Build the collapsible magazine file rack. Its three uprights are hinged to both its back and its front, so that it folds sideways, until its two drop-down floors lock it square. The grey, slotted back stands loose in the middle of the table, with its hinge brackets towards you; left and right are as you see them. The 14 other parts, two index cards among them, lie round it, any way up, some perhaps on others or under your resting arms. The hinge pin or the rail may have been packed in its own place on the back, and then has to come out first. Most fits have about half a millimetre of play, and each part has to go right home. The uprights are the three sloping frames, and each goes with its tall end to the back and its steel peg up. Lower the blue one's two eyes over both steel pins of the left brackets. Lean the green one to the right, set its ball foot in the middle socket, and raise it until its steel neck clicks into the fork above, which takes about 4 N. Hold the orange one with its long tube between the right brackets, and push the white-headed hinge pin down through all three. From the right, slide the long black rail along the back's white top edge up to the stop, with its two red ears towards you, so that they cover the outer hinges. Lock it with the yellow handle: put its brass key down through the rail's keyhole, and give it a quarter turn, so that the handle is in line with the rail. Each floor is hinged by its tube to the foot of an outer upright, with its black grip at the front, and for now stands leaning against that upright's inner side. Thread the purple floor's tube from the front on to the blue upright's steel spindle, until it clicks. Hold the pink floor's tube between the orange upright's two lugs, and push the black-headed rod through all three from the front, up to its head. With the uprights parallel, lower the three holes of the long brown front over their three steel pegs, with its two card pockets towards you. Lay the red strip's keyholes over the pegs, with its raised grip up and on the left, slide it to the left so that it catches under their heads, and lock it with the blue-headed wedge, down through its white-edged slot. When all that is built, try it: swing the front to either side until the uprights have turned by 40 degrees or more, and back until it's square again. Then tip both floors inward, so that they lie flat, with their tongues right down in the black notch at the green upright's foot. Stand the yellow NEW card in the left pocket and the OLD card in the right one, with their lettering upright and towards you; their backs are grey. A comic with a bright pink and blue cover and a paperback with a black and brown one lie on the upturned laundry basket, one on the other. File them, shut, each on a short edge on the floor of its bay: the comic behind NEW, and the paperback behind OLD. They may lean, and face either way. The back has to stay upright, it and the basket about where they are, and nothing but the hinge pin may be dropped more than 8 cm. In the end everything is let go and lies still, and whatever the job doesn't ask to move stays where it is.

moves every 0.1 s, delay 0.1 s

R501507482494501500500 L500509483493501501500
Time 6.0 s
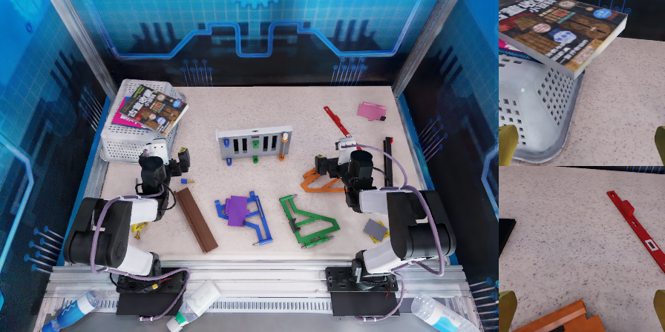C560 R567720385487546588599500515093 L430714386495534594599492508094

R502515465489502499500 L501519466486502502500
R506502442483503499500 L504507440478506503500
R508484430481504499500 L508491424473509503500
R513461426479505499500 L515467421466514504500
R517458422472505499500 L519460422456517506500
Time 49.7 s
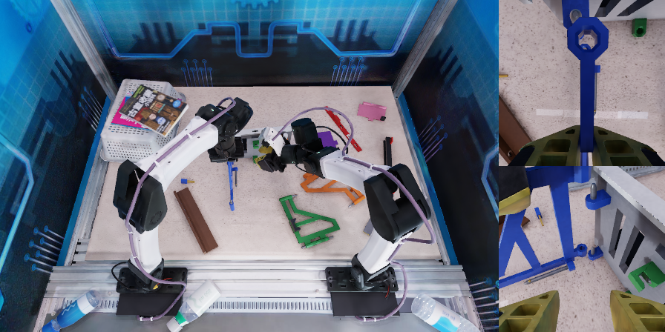C560 R504707377419551529536505593033 L481703371502598518600497507006

R502497498 L497502516507495503495
R502498498 L497501516507496503495
R502498498 L498501516507496503495
R502498498 L498501516507496503495
R502498498 L498502516507496503495
R502498498 L497501516507496503495
R502498498 L498501516507496503495
R502499498 L498501516507496503495
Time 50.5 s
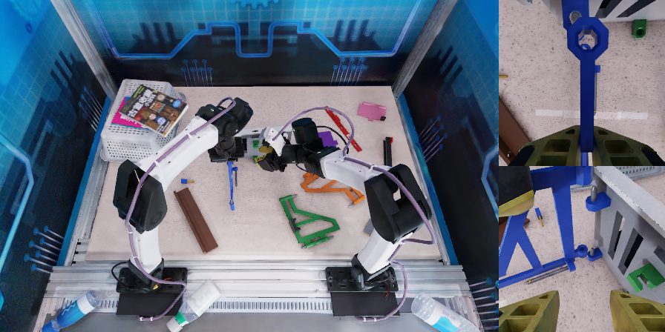C560 R504706377418550529535504594033 L481703371502598518600497507006

R501501498 L498501516507496503495
R501502498 L497501516507496503495
R501502498 L498501516507496503495
R501503498 L498502514506496503495
R501503498 L498502512505496502495
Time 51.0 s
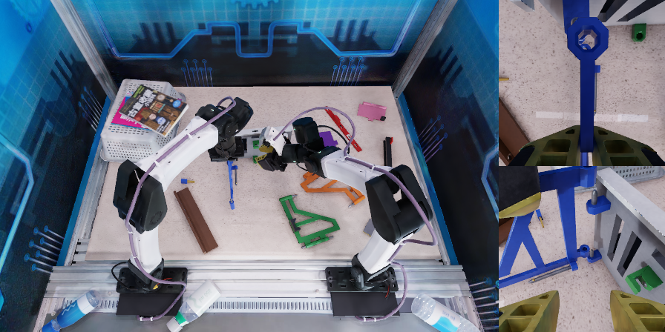C560 R504706377418550529535503594033 L481703372501598519600497508006

R501503498 L498502512505496502495
R501503498 L499502512505497502495
R501503498 L499502511505497502495
R501503498 L498502511505497503495
R501502498 L498502511504497503495
R501502499 L498502511504497503495
L498502511504497502495
L498503513505496503495
L497503515506495504495
L497503515506496504495
L498503515506496503495
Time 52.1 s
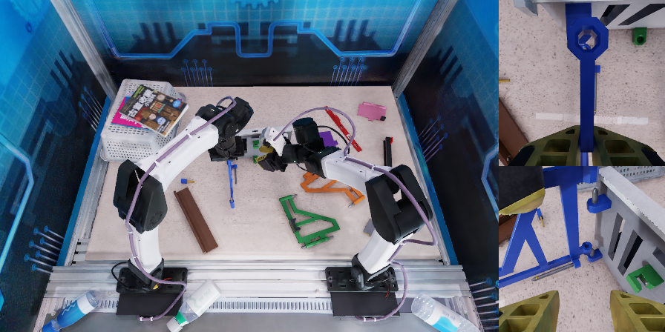C560 R504706377418550528534503594033 L480703373500598521600498509006

L499502512505497502495
L500501508503498501495
L500501508503498501495
L499501508503498501495
L500501508503498501495
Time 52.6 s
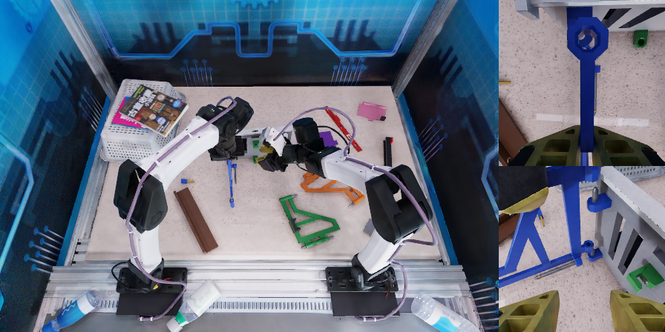C560 R505706377418550528534504594033 L480703373500598521600498509006

L500501507503498501495
L500501507503498501495
L500501508503498501495
L500501508503498501495
L500501508503498501495
L500501507503498501495
L500501508503498501495
L500501507503498501495
L500501507503498501495
L500501507503498501495
L499501508503498501495
L499501508503498501495
L499501507503498502495
L499502506503498502495
L499502506502498502495
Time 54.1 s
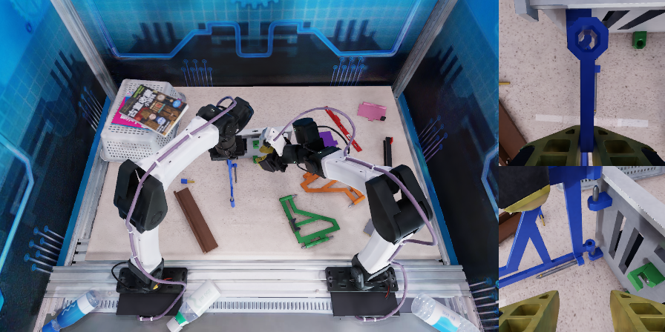C560 R505706377418550528534504594033 L480703374500598522600498510006

L499502506502498501495
L499502506
L499501506
L500501506
L500501505
L500501505
L500501505
L498505507503499502495
L496509508503498502495
L496510507503498502495
L497508505502499502495
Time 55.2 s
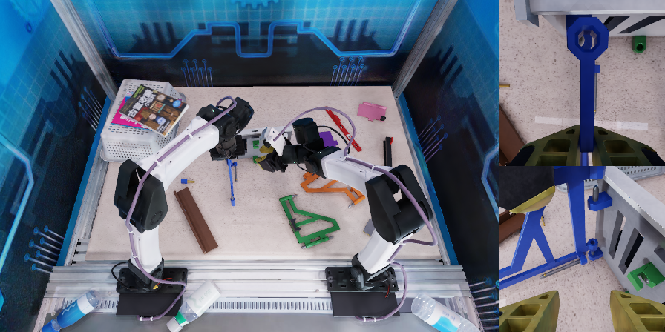C560 R505706377418550528534504594033 L480705375500597523599498510006

L497504505
L498502505
L497503504
L497503503
L497503503
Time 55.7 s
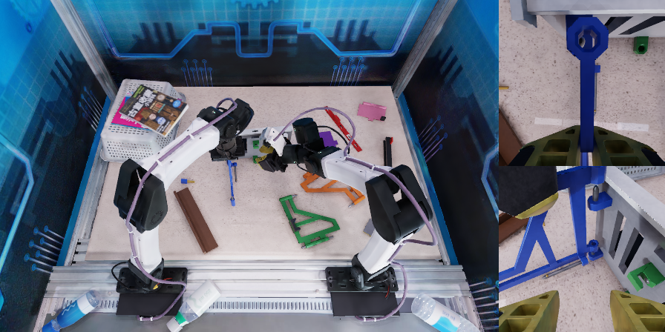C560 R505706377418550528534504594033 L480705375499597524599498510006

L496503503
L497503503
L496503503
L496503503
L497502503
L497503503
L496503503
L496503503
L496502503
L496503503
L496503503
L496503503
L496503503
L496503503
L497502502
L498501502
L498501502
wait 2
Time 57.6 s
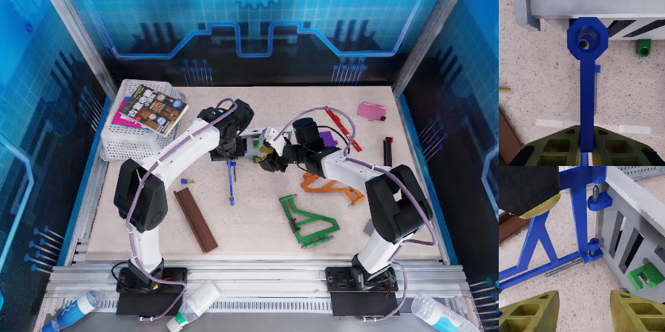C560 R505706377418550528534504594033 L480706375498597525599499511006

hold
hold
L499501500
hold
hold
hold
hold
hold
L499500499
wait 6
L500502500
L500505500
L500505500
L500505501500499499495
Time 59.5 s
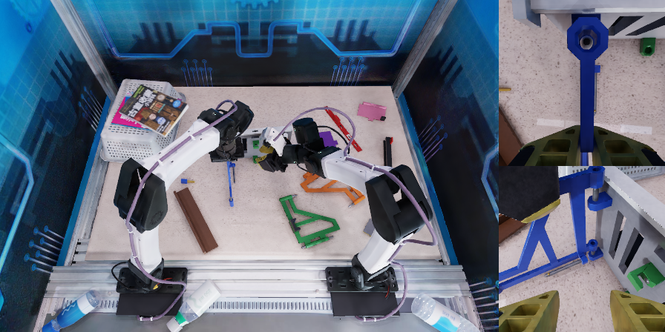C560 R505706377418550528534504594033 L480708375498597524599500511006

L500506500
L500507499499499500495
L500508498498500500495
L500508497
L500510496497500500495
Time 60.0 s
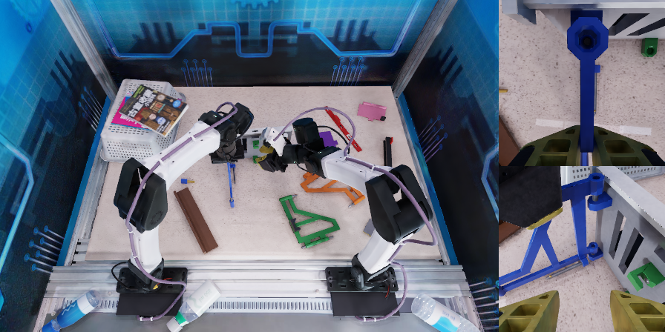C560 R505706377418550528534504594033 L480710375498597524599499511006

L500511495496500500495
L500511494495500500495
L500512494495500500495
L500514493494500500495
L500514492494500500495
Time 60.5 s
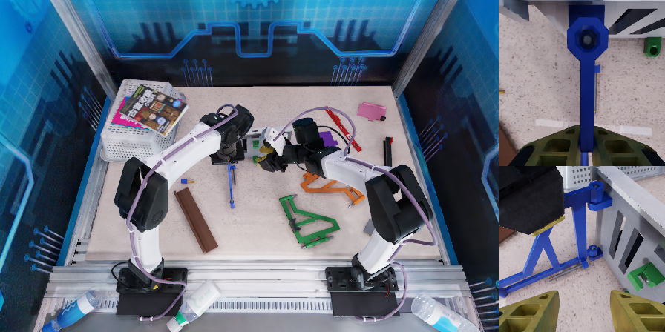C560 R505706377418550528534504594033 L480712375498597524599499511006

L500513492494500500495
L499513492494500500495
L499513492494500500495
L499513492494500500495
L499513492494500500495
L499513492494500500495
L499513492494500500495
L499513492494500500495
L499513492494500500495
R511510489493509494500 L499505497498500500495
R521519479485518489500 L499497503502500500495
R537527456477529482512 L499498502501500500524
R548530440472536477512 L500500500500500500524
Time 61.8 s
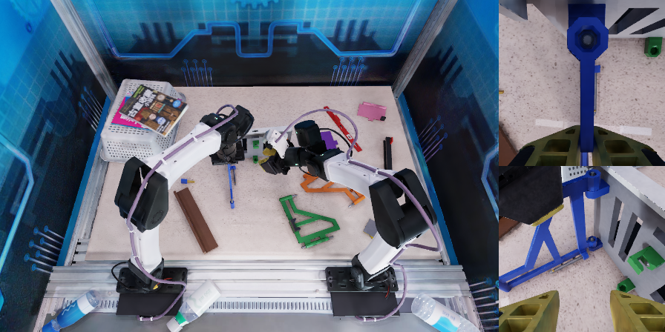C560 R511708370427560533548510587042 L480712376498597524599499512020

R554531426471540475507 L500500500500500500518
R559533423470542474500
R563535422471543474500 L499489494498500501500
R565537421472544473500 L498478488
R561537425475539474500 L498468488500500502500
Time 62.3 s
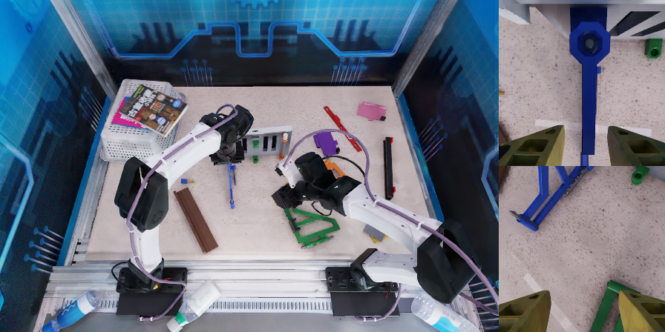C560 R524713339457584533580519557045 L479710375497597523599500512029

R556535429478535476500 L499460488503500502500
R545536446483527479500 L508448482514504501500
R535536460487520482500 L518438475523508500500
R525533480493514486500 L530430456532515498500
R518531494497509489500 L535431445536519497500
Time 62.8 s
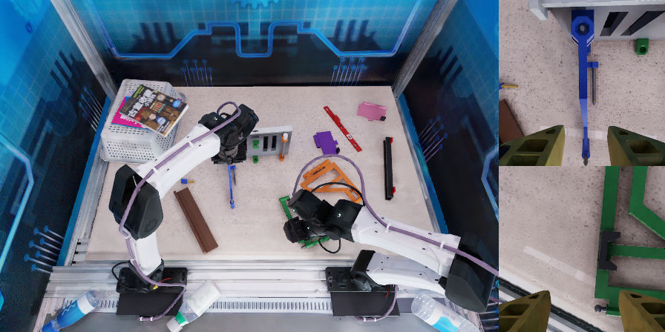C560 R532722321475594522592515537045 L483697368497592538600501505029

R514523500499506490500 L532444445532519496500
R510514503501504493500 L530453453528517495500
R507507505503503495500 L522466469521512495500
R508506504503503495500 L515474479516508496500
R508506503503503495500 L508480491511503496500
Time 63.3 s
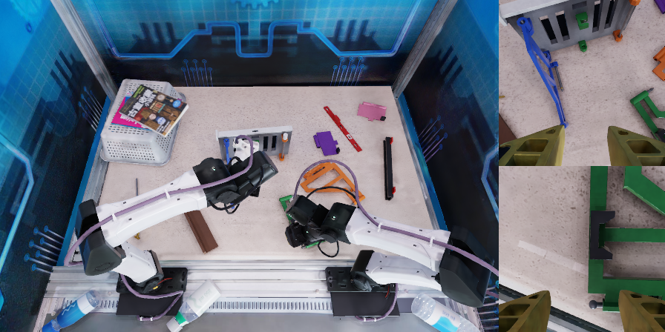C560 R533726320479596520593513534045 L495684346513577563598501479029

R509506503503503494500 L503483497508501496500
R509506503503503494500 L501485499505500496500
R510507503503503494500 L501486498504501496500
R510507503502503494500 L501487497503501496500
R510506503502503494500 L501487497503501496500
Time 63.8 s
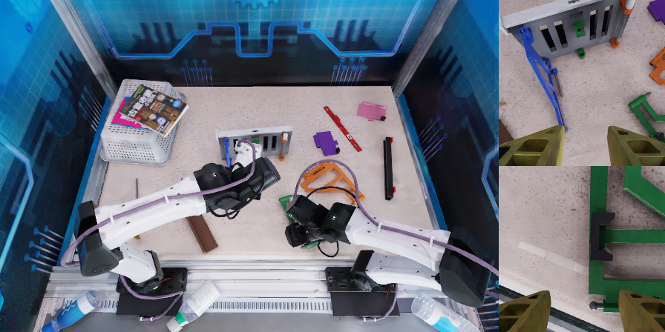C560 R533726321479596520593513534045 L495683347513575565598501479029

R510507503502503494500 L501487497503501496500
R509506502502502494500 L501487497503501496500
R509507502502502494500 L501487497503501496500
R509507502502502494500 L501488497503501496500
R509507502502502494500 L501491498502501497500
R509507502502502494500 L502496500
R509507502502502494500
R509506502502503495500
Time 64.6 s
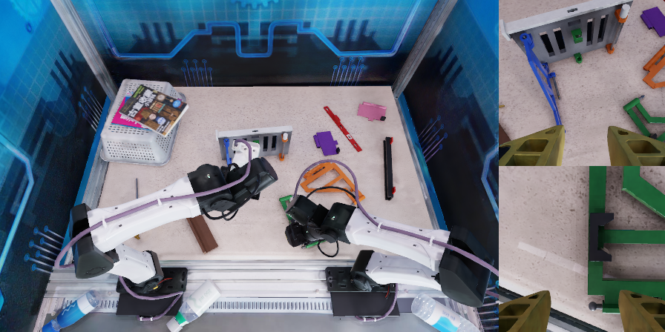C560 R534727321481596521594511533045 L495680346516573567598499479029

R507504502502502496500
R504502501501501498500
R502501500
R502501500
R502501500
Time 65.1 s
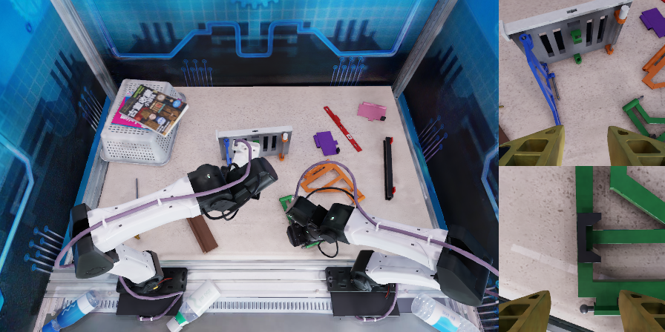C560 R535728321484596523594509532045 L495679346516573567598498479029

R502501500
R502501500
R502501500
R502501499
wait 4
R499507501
R498513502
R496519504501500500500
R493520506
R490518508503500503500
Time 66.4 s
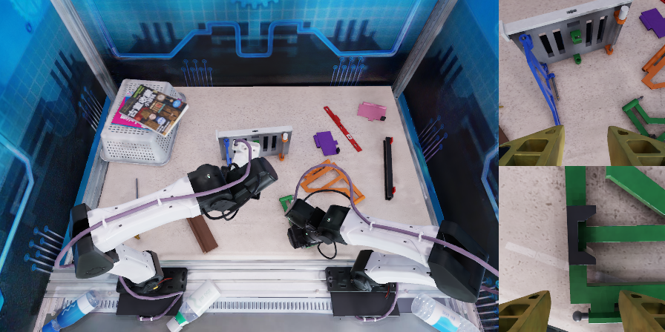C560 R536734321487597521595506532045 L495679346516573567598498479029

R489515509503500504500
R490508509503500504500
R492504507502499504500
R494504503
R496504501
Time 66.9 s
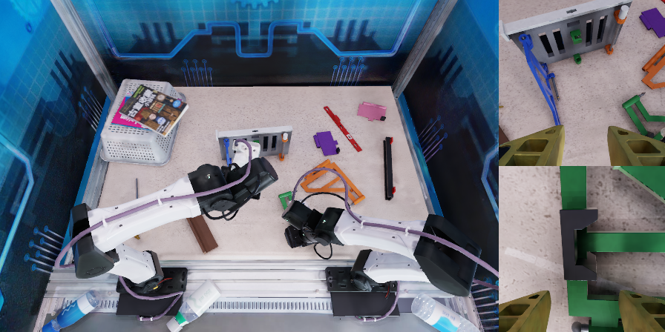C560 R534736323485596524595507532045 L495680346516573567598498479029

R497505500
R497504499
R498505499
R498505499
R496505501500499501500
R494505503501500502500
R492505504502501502500
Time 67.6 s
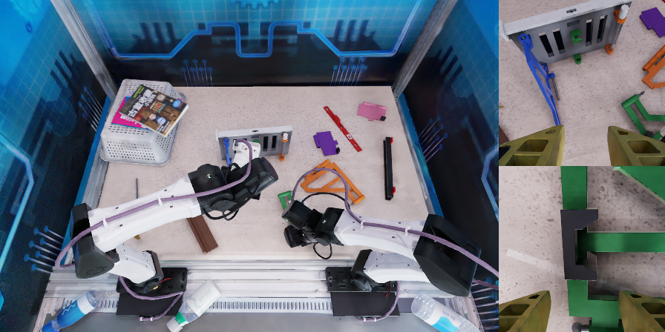C560 R534736324484595525595508531045 L495680346516573567598498479029

R492505505502502502500
R494505504
R495505501
R497506499
R497506498
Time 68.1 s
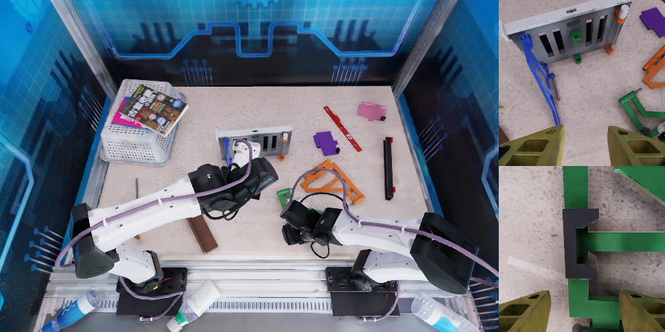C560 R532736326483594529595507530045 L495680346516573567598498479029

R498506498
R498506497
R498506497
R498506497
R497506500
R495506502499500500500
R494505504
R493505505499500499500
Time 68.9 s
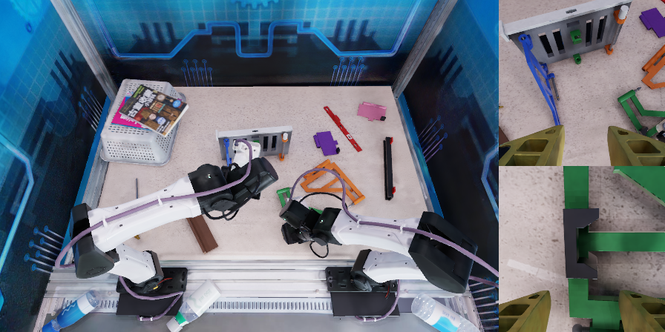C560 R532736327484594531595507529045 L495680346516573567598498479029

R494505503
R495505501
R497505499
R497505499
R497505498
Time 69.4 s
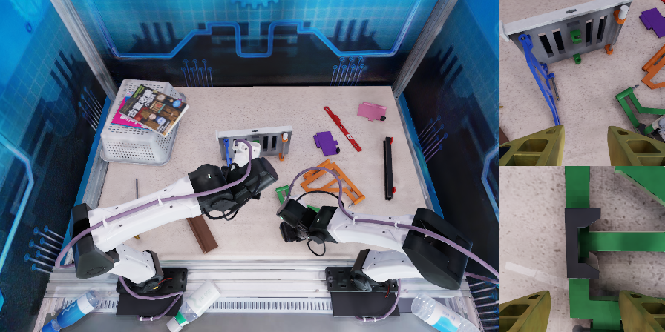C560 R531736328485594532596505529045 L495680346516573567598498479029

R497505498
R497505498
R497505498
R496505500499500500500
R496505502501500499500
R495506504503501499500
R495506504504501498500
R496506504504502498500
R496506504504502498500
R497506502
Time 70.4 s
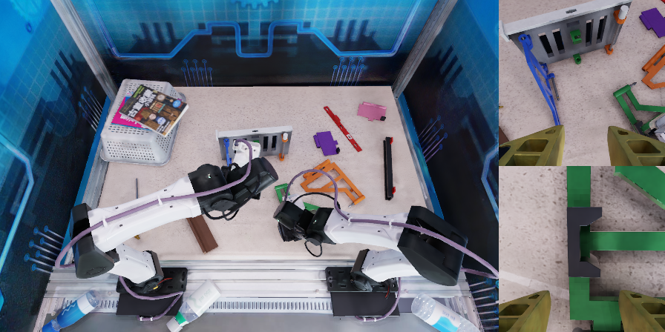C560 R529736330488591539596501528045 L495680346516573567598498479029

R498505501
R499505499
R499506498
R499506498
R499505498
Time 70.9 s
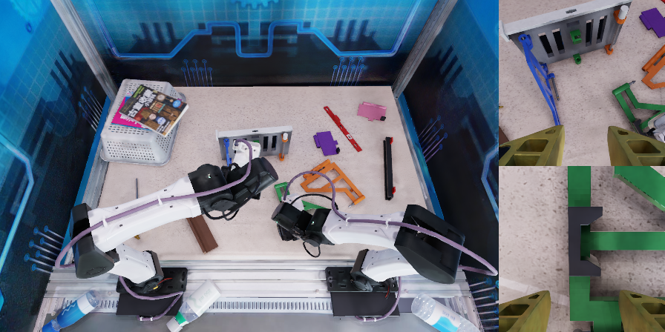C560 R529736331488590541596500528045 L495680346516573567598498479029

R500505497
R500505497497500500500
R500502497
R500499497499500500500
R499497498
R499494500
R497494502498501500500
R494493504
R493492504
R494495502
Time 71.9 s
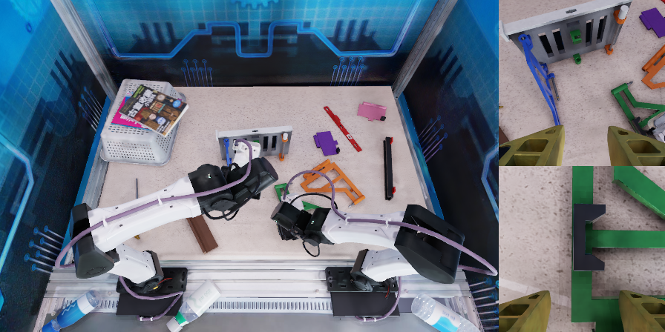C560 R528736331489590541596500527045 L495680346516573567598498478029

R496496501
R496496501
R496496501
R496496501
R496496501
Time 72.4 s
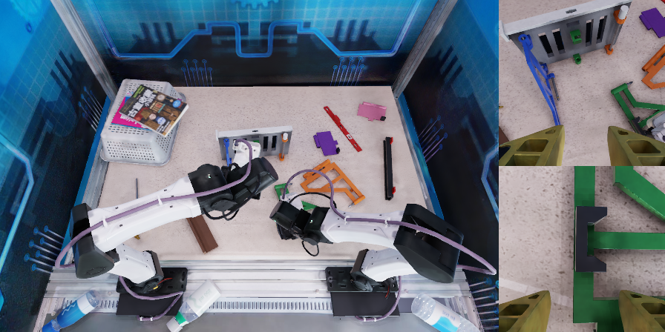C560 R528735331489591541596499527045 L495680346516573567598498478029

R497497500
R496497501
R496497501
R496497501
R496497501
R496497501
R496497501
R497498500
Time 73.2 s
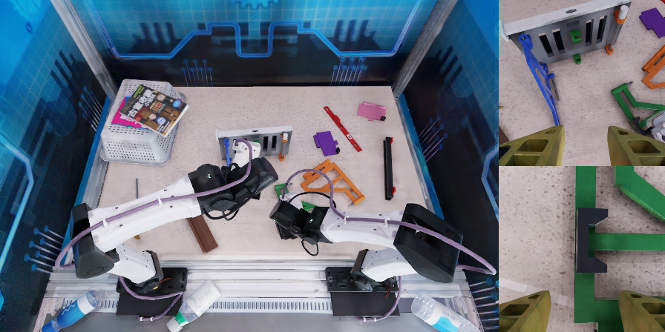C560 R528735332489591541596499527045 L495680346516573567598498478029

hold
hold
hold
hold
R500502501497501500500
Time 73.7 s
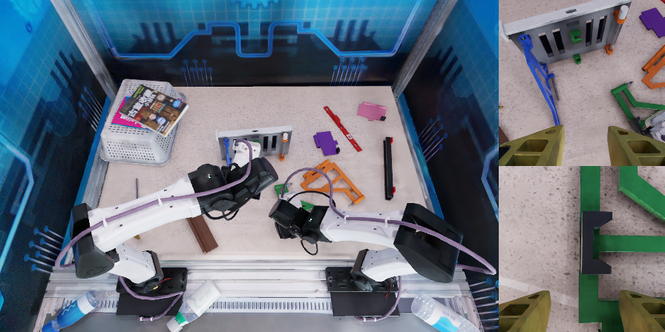C560 R527735331489591540596500528045 L495680346516573567598498478029

R500503503495501500500
R499504505494501499500
R499505504493500499500
R499505503494499499500
R499506502494499498500
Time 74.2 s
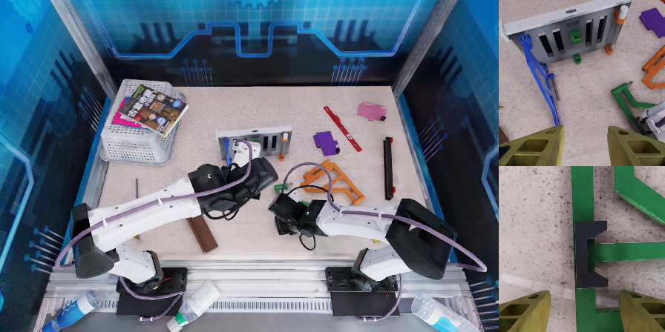C560 R527736334490593534597502523045 L495680346516573567598498478029

R499504500496498499500
R499502499497497499500
R500501498499497499500
R500500499499497499500
R500500499500497499500
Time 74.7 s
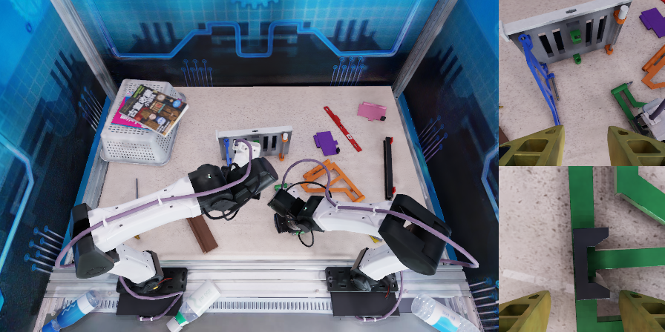C560 R527737334491595531597502522045 L495680346516573567598498478029

R499500499500497499500
R500500499500497499460 L502507493493508495500
R500500499500497499460 L504515487486517490500
R499500499500497499475 L496523482479524484500
R500500500500497499487 L485524480475528480500
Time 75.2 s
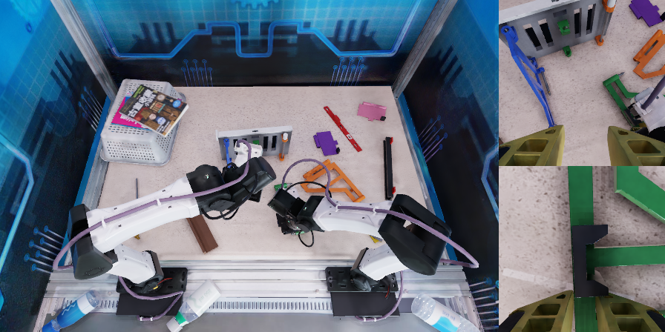C560 R527737334491595531597502522014 L495684344526579556595491469029

R502488498499497498487 L480521479476529476506
R505477496498497497487 L482520476477530474506
R502465497501493497490 L483524473478531474500
R500457499504489498490 L483526471478531473500
R491469498510474497490 L482525471480530469500
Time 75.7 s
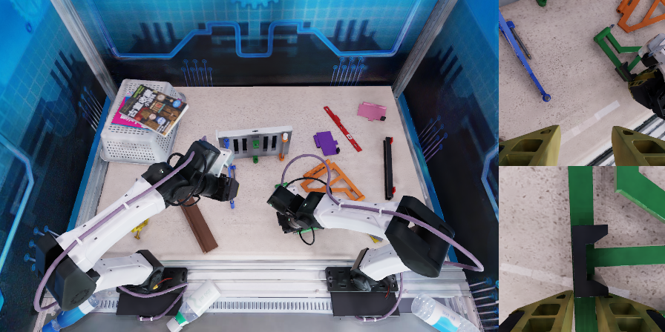C560 R527730334492595529597501525014 L480696341553582521581458458034

R485484495514461495490 L481521471482528465500
R482498487517451492490 L482523477483521465500
R480504484520445492490 L483529481482516466500
R477501484522443495490 L496530480483511474500
R472495486524442498490 L507525479486507481500
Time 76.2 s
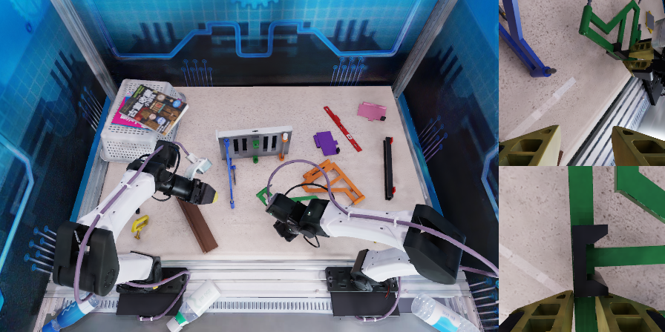C560 R522730326480593532565488575014 L468712340578562492556426463034

R468490487525442501490 L517513480492505487500
R465489485525441503490 L521507485496504490500
R463490487525441505490 L516502489497502492500
R460491487524440506490 L510500491496500493500
R453488497524442511490 L505499491495499494500
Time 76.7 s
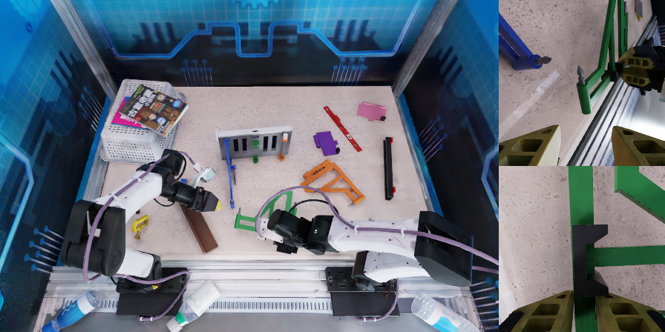C560 R516731321463587531510470595014 L472715338580559488550423460034

R446484505524444516490 L504499490494499494500
R446487515521454517490 L503499488493500495500
R452492522519463517490 L503499487493500495500
R460494517515472515490 L503499487493500495500
R465490514512478515490 L503499487493500495500
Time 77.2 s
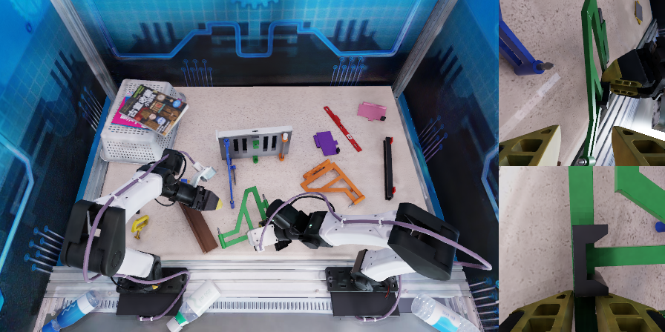C560 R505734326444580521468456584014 L472715338581558489550423460034

R470484508510484514490 L503499487493500495500
R474480506508488513490 L503499487493500495500
R478479504507492512490 L503499487493500495500
R480480504506494511490 L503499487494500495500
R482482504506495510490 L503499487494501495500
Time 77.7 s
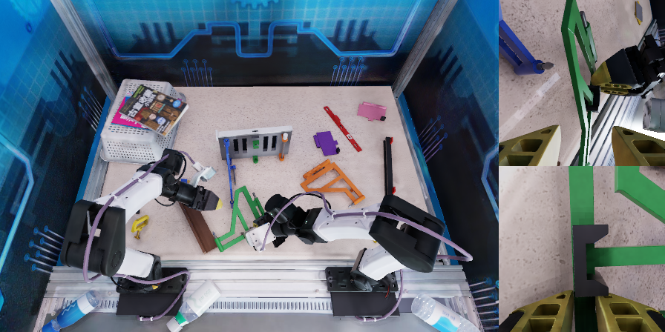C560 R502734327439577518462452579014 L472715338581558489550423461034

R483483504505496510490 L503499487494501495500
R483483504505496510490 L503498487494501495500
R484484504505496509490 L503498487494501495500
R484484503505496509490 L503499487494501495500
R485484503504496509490 L503498487494501495500
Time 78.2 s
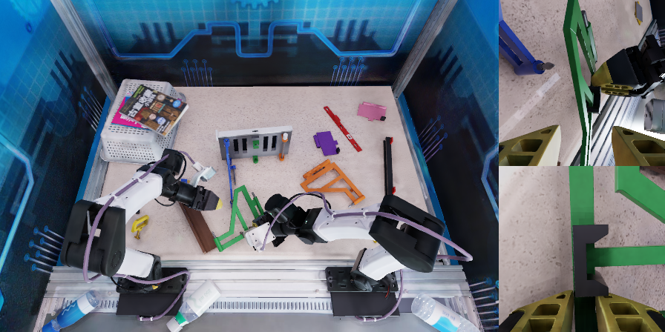C560 R501734327438576518462451578014 L472715338581558489550423460034

R485484503504496509490 L503498487494501495500
R485485503504496509490 L503498487494501495500
R485485503504496509490 L503498487494501495500
R485485504505496509490 L503498487494501495500
R485485504505496509490 L503499488494500495500
R485485504505496509490 L502499491496500496500
R486485503504497508490 L501498495497500498500
